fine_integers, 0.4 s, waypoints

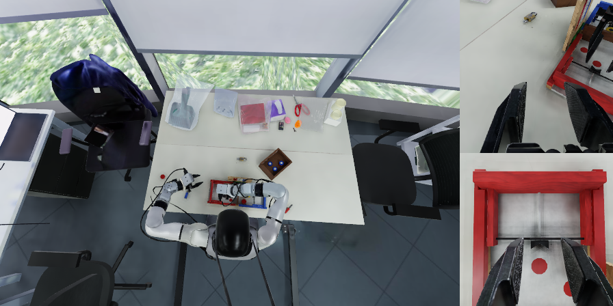R 212 58 35, 4 55 -83, 100 -5 1, 35. L 265 184 93, 41 -79 -46, -88 -47 2, 37. Camera 70 26 1122, 32 0 -95, 5 -100 1
21203,5794,3511,-19378,-18538,-6030,3522,26499,18350,9334,19828,-11679,11828,3687

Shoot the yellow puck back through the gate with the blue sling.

18340,-5475,7341,-20190,-20516,-3492,3551,26493,18346,9328,19824,-11685,11836,3632
